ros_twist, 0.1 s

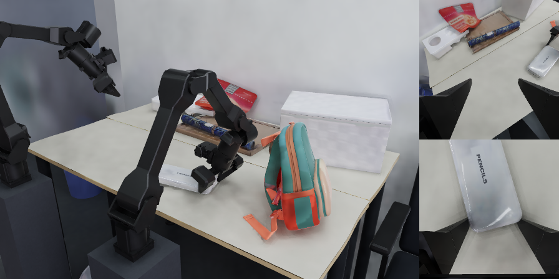R 376 -176 18, -1 41 -91, 100 -3 -3, 86. L 371 226 253, 59 -24 -77, -51 -85 -13, 86. Camera -426 -775 601, 73 55 -40, 60 -80 0

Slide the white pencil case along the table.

right_twist: {linear: {x: 0.000, y: 0.000, z: 0.000}, angular: {x: -0.02, y: -0.04, z: 0.01}}
right_gripper: {position: 0.079}
left_twist: {linear: {x: 0.008, y: -0.003, z: -0.034}, angular: {x: 0.04, y: 0.06, z: -0.19}}
left_gripper: {position: 0.086}
